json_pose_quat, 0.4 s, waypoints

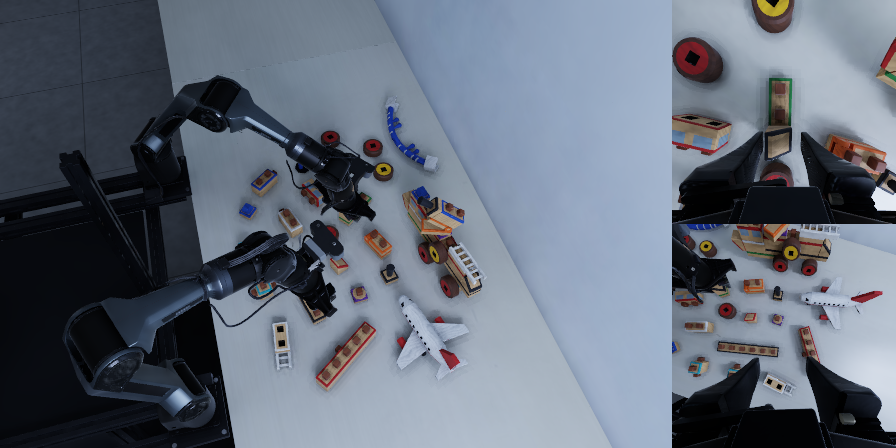R 278 -184 199, 40 15 -91, 34 -94 0, 61. L 411 74 39, 21 14 -97, 61 -79 2, 49. Camera 180 -662 1129, 15 54 -83, 97 -26 0
{"right": {"position": [0.278, -0.184, 0.199], "rotation": [0.038, -0.961, -0.171, -0.214], "gripper": 0.061}, "left": {"position": [0.411, 0.074, 0.039], "rotation": [0.034, -0.938, -0.323, -0.122], "gripper": 0.049}}

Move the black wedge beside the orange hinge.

{"right": {"gripper": 0.060}, "left": {"position": [0.409, 0.077, 0.034], "rotation": [0.043, -0.938, -0.322, -0.123], "gripper": 0.019}}
